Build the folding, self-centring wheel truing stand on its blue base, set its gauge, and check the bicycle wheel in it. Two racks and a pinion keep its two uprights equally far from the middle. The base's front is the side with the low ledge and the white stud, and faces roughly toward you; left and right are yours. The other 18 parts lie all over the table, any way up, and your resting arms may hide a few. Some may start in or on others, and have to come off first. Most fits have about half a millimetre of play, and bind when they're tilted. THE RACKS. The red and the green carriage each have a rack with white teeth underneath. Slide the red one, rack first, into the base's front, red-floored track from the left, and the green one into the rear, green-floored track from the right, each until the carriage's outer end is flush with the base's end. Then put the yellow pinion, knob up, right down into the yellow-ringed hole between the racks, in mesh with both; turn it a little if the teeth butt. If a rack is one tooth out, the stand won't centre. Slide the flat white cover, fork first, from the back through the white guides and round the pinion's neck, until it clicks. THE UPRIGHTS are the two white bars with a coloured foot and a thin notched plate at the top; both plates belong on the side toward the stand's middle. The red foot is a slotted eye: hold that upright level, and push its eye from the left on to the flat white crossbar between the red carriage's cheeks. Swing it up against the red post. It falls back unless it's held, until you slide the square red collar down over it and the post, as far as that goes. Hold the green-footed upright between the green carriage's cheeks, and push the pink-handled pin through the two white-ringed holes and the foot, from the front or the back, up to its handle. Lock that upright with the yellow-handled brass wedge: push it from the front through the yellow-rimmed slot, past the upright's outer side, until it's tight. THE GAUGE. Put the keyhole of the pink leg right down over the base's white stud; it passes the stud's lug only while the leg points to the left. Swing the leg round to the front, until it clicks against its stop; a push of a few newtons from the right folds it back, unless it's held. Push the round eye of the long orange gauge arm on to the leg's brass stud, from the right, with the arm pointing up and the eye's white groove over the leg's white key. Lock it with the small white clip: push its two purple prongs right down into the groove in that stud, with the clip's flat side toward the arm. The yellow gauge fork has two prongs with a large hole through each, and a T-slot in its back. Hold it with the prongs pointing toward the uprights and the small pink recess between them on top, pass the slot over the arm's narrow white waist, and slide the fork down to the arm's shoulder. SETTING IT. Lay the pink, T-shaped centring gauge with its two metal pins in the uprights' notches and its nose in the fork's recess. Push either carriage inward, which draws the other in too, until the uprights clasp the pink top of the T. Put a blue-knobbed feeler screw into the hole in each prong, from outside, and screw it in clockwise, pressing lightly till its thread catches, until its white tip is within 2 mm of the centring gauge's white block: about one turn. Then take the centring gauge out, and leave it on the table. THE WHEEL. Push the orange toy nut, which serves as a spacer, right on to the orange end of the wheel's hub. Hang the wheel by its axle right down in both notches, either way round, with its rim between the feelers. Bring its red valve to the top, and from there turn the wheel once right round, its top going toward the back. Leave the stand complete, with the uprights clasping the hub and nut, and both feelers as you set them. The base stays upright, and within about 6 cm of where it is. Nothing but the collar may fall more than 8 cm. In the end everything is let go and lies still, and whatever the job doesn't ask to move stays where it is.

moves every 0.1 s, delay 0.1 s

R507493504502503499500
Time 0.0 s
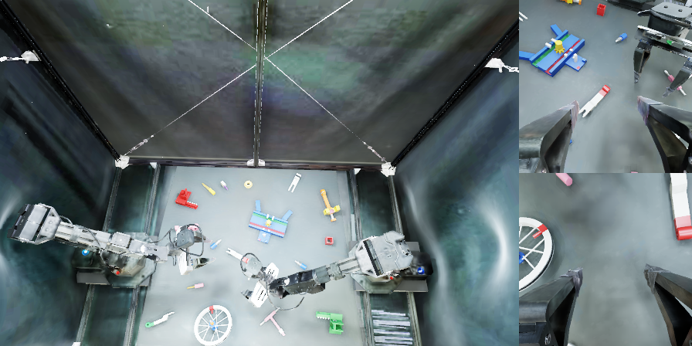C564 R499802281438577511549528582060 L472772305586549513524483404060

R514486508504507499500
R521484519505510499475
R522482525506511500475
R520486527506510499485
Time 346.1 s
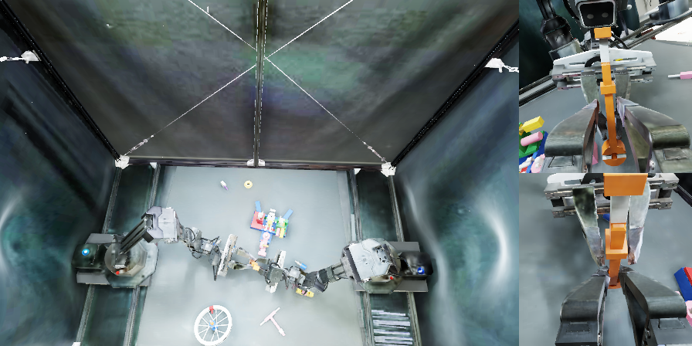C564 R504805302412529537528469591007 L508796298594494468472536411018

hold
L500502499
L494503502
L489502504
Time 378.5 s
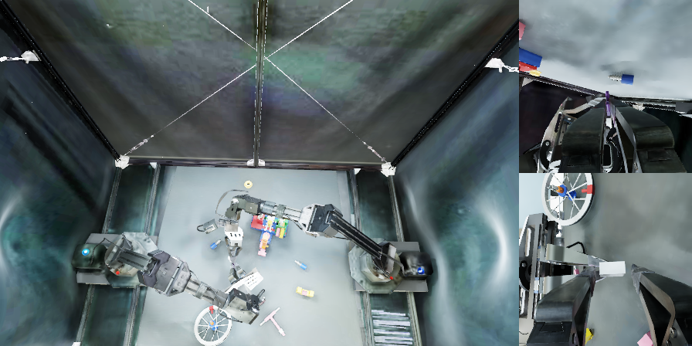C564 R486799302487557419483579559033 L487802299473561574417525449001

R499497500
R499498500
R499498500
R499498500
R499498500
R499498500
R499498500
R499498500
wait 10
R500499500500499500466
R500499500500499501466
R501501499500500500478
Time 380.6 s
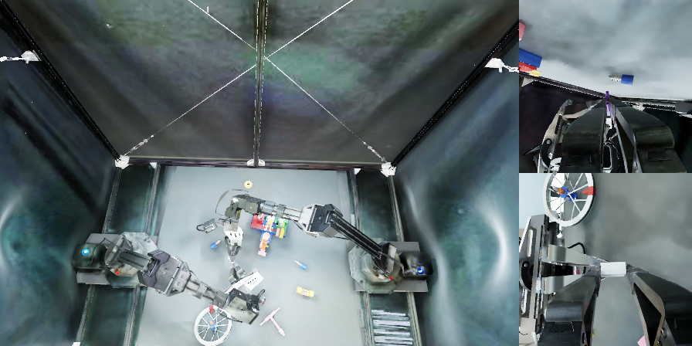C564 R485799302487557419483579559023 L487802299473561574417525449001

R501502499500500500478
R501500499500500500478
hold
hold
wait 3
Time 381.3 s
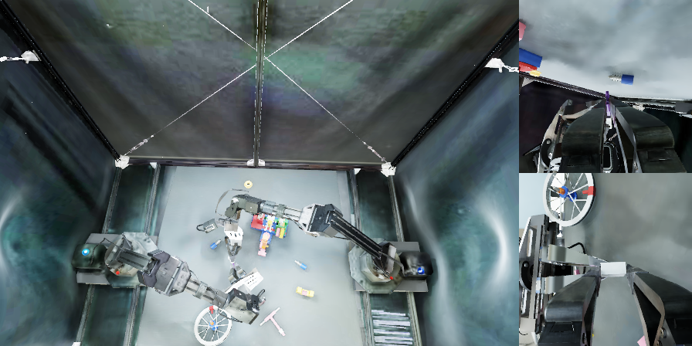C564 R485799302486557419483579559023 L487802299473562574417525449001

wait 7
L500501500500500500514
L500501500500499500512
L500500500500499500509
hold
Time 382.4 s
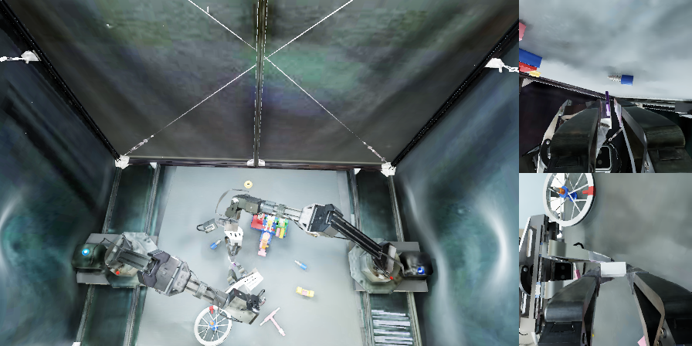C564 R485799302486557419483579559023 L487802299473562574418525449013

hold
hold
L502497497
L503493493
L505490486
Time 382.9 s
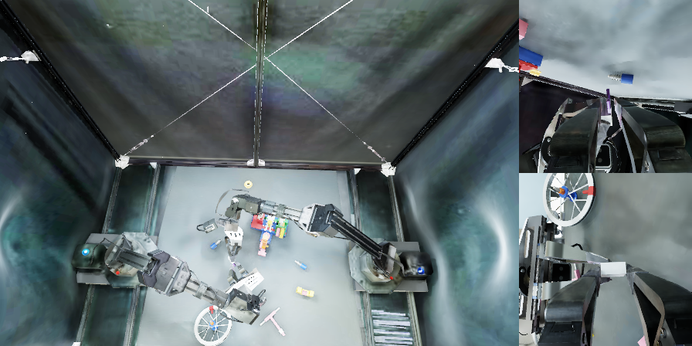C564 R486799302486557419483579559023 L488801299473562574418525448013

L506489481
L506487477
L506487475
L504493482
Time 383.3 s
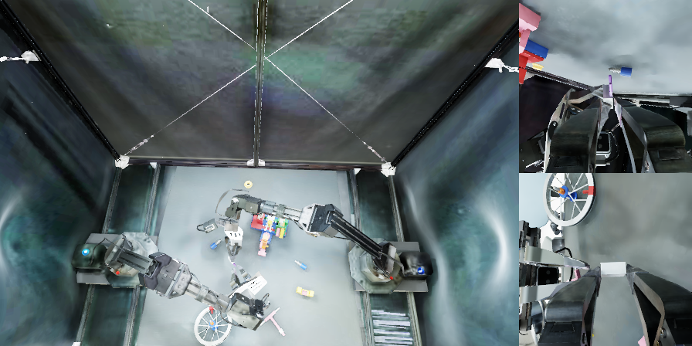C564 R486799302486557419483579559023 L491795293472562573419526447013

L501498489
L500502495
L499502497
L499503497
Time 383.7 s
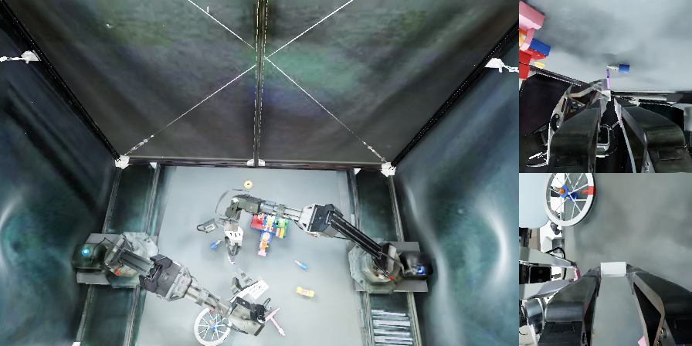C564 R486799302486557419483579559023 L491794291472562573419526447013

L499503497
L499502497
L499501497
L500501498
hold
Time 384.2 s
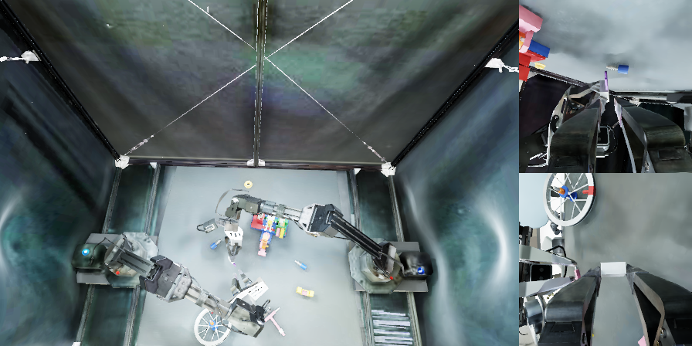C564 R486799302486557419483579559023 L491794290473562574418525448013

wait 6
R497481504502503505490
R496462507503507509490
R500445507505510513490
R506442505505511514490
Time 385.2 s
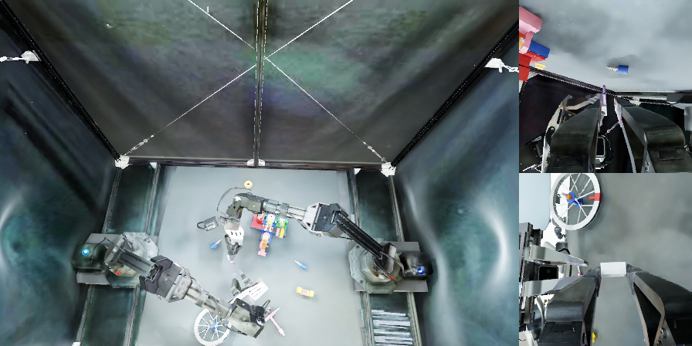C564 R485789302477558422481576562023 L491794290472562574418525448013

R515448501506513513490
R523454498506514512490
R530466497507515511490
R535478496507515510490
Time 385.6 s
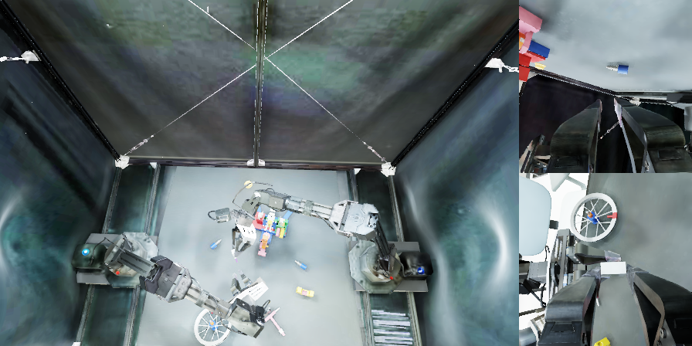C564 R492771302456559432479567571023 L491794290472562574418525448013

R525490498505511506490
R527500499505511505490
R533507498507513504490
R525507499505510503490
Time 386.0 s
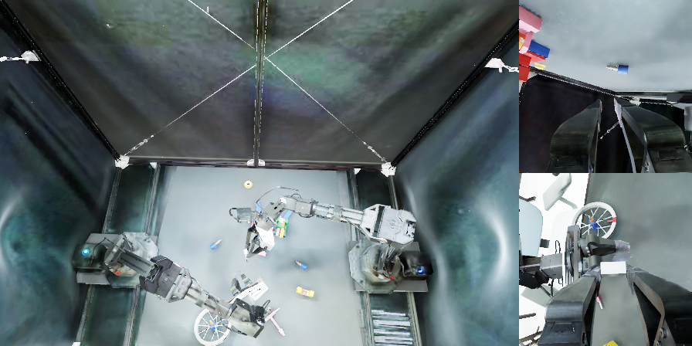C564 R501767301443559443484560578023 L491794290472562574418525448013

R526512500507510503490
R531520499508511502490
R525518499507509501490
R525522501508509500490
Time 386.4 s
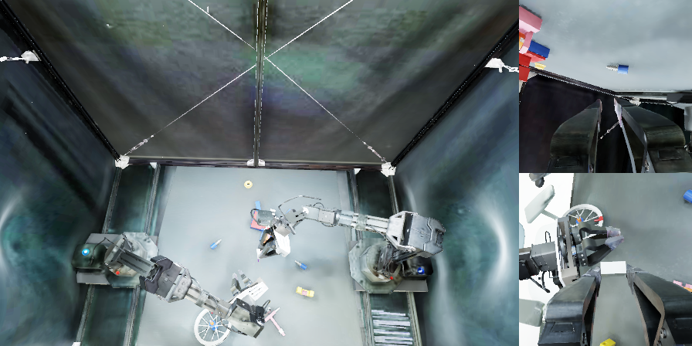C564 R512768301431560459493551586023 L491794290472562574418525448013

R527528506510511500490
R521524504508508500490
R520528507509508499490
R522534511512510498490
